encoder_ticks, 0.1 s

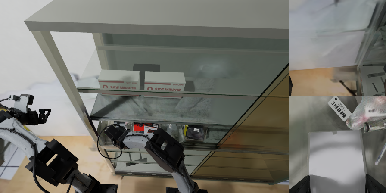R joints 59 119 75 -17 29 35, 313 136 23, 64 12 -76, 25 -97 6, 58. L joints 64 92 95 -59 48 49, 275 511 294, 83 1 -55, 0 -100 -1, 98. Camera -123 -14 877, 66 2 -75, 5 -100 1
2721,3401,2900,1860,2377,2451,58,2779,3090,3128,1373,2596,2605,98

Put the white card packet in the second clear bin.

2729,3380,2891,1944,2431,2386,54,2779,3090,3128,1373,2596,2605,98
